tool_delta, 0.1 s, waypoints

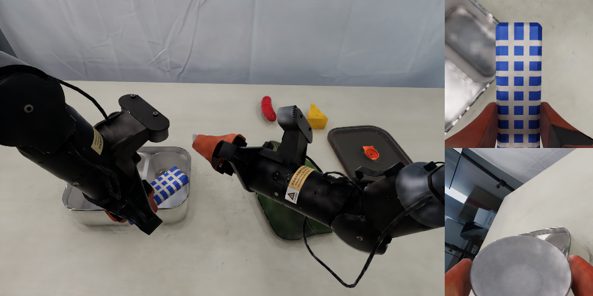R -1 330 324, -76 19 62, 49 79 36, 78. L -105 340 238, 24 94 23, 69 0 -72, 33. Camera 485, 1 70 71, 100 -2 0

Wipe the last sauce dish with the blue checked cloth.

R500505500498500541488 L514500504500498500487
